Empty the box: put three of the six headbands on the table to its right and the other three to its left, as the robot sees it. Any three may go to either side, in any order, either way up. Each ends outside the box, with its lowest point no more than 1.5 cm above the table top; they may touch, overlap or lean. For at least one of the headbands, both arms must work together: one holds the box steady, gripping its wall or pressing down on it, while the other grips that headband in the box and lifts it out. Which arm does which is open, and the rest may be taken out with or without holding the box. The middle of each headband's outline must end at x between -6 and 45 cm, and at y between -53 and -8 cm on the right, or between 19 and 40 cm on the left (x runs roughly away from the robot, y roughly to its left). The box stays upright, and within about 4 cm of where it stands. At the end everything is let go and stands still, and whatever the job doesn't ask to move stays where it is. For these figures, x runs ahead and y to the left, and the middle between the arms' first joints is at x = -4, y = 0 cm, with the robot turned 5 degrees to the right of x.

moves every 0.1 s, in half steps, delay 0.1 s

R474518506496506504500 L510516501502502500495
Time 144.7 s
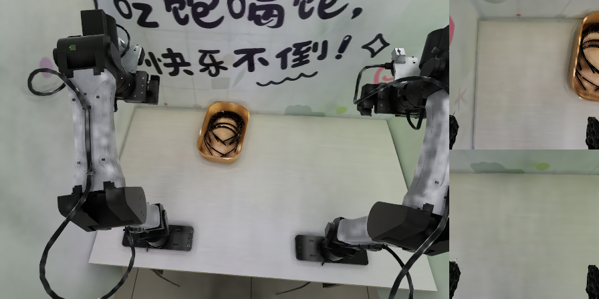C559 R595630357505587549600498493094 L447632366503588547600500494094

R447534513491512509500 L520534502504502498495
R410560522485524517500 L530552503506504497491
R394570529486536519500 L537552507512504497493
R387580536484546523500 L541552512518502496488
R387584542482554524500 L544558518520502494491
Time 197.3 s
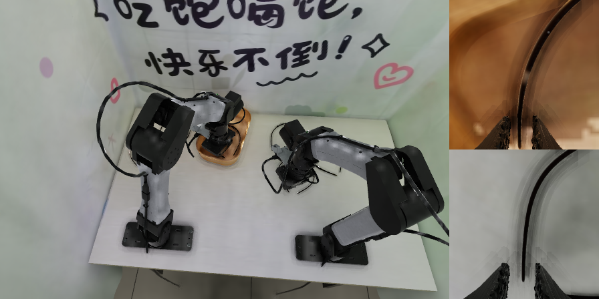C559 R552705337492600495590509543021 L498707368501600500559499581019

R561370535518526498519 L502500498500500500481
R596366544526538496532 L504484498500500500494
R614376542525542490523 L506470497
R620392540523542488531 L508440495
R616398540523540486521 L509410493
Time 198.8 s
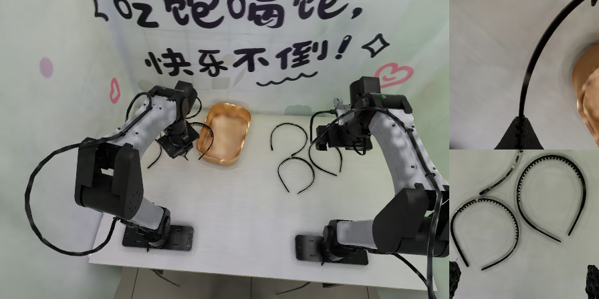C559 R581671354498597524600501502093 L467684352501600501579499562003

R506494499 L393532421498568500498
L416562435498562498498
L456576462500550498498
L482570498508536499498
L496552524516524501498
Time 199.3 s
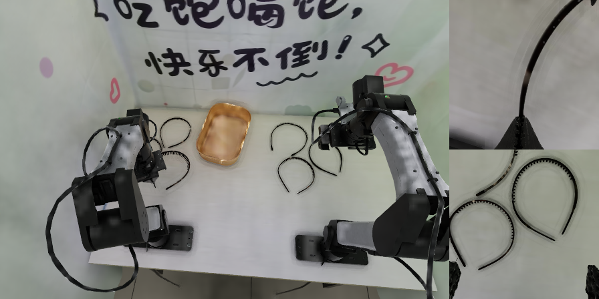C559 R582670354500597525600499502093 L447696336501600494592501538003

L499546530516514501498
L499538530514508501498
L500534526512506501498
L500518524512504501498
L500506522510502501498
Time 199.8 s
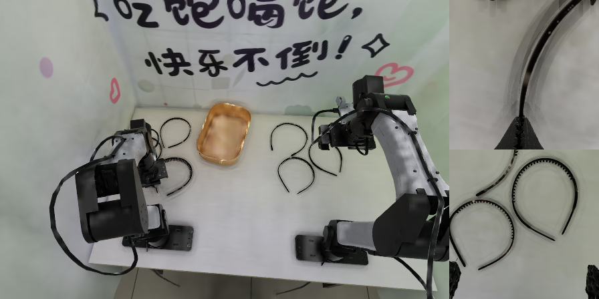C559 R582670354500597525600499502093 L447706337501600496595500531003

L500498520510502501498
L501496516508502499498
L501496512
L503496510
L503496508504502500520
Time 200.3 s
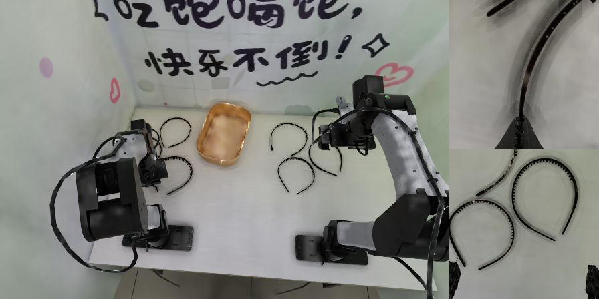C559 R582670354500597525600499502093 L447707338501600499595500530003

L503496506504500500520
L501496506502500500514
L500496504
L500496504
L500496504
L500464504
L501432506
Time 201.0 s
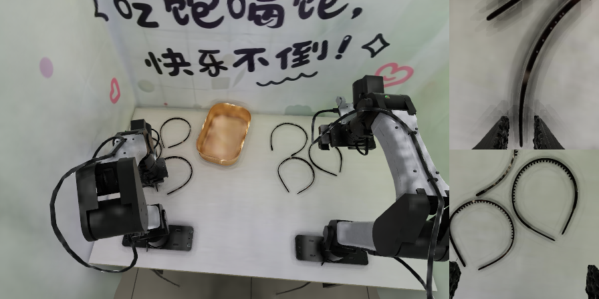C559 R582670354500597525600499502093 L447706339501600499595500530021

L500386522512510501526
L501360530518522502526
L505358530520534504540
L509366529520542504531
L510394521514540503533
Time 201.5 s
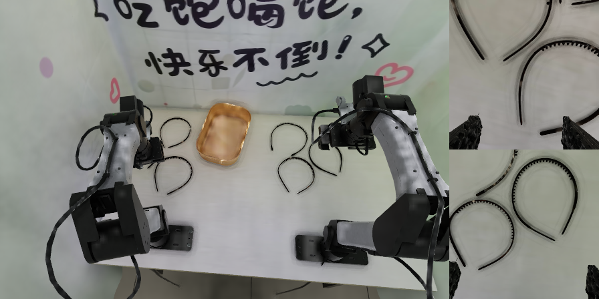C559 R582670354500597525600499502093 L445683349497598518598499521067

L512412519512536501519
L512448505506526499509
L512474497502516498500
L511490491498510496500
L509490493498506496500
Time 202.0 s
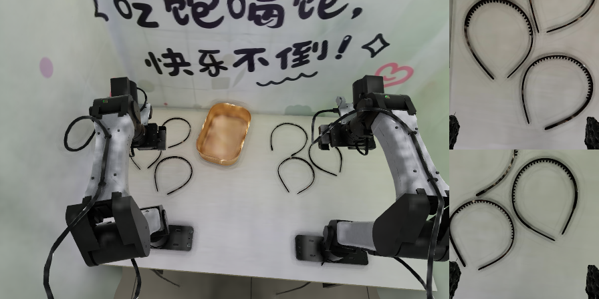C559 R582670354500597525600499502093 L445671353497596527600502506093

L509490493498504496500
L508490495
L508490497
L506492499
L504496500
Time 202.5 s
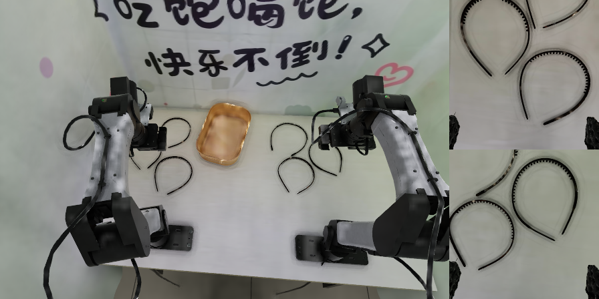C559 R582670354500597525600499502093 L446670352499597525600500503093

hold
hold
hold
hold
hold
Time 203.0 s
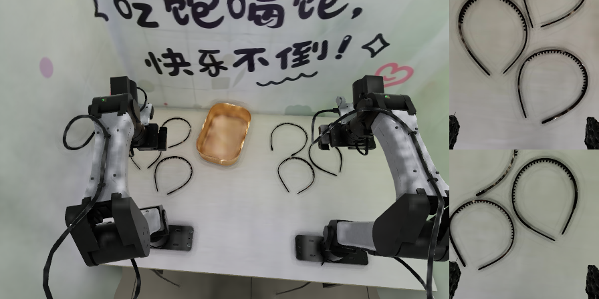C559 R582670354500597525600499502093 L446670352499597525600500503093

hold
hold
hold
hold
hold
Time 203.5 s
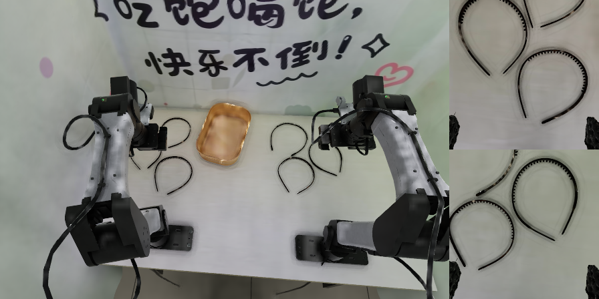C559 R582670354500597525600499502093 L446670352499597525600500503093

hold
hold
hold
hold
hold
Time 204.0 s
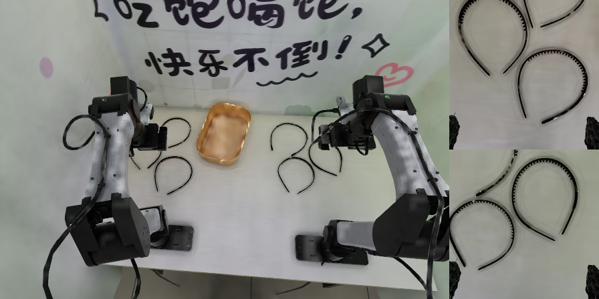C559 R582670354500597525600499502093 L446670352499597525600500503093

done
